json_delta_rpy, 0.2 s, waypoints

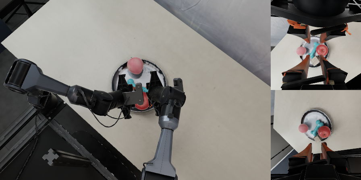R 293 -37 201, 8 43 -90, -59 -70 -39, 31. L 247 4 196, 58 -10 -81, -61 -71 -35, 32. Camera 37 -187 1177, 22 19 -96, 66 -75 0

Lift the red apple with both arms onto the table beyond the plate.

{"right": {"position": {"x": 3.2, "y": -7.9, "z": -5.0}, "rotation": {"roll": -0.2, "pitch": 1.7, "yaw": -3.7}}, "left": {"position": {"x": -4.5, "y": 7.1, "z": -4.3}, "rotation": {"roll": -0.1, "pitch": 0.7, "yaw": -3.8}, "grip": 0.31}}
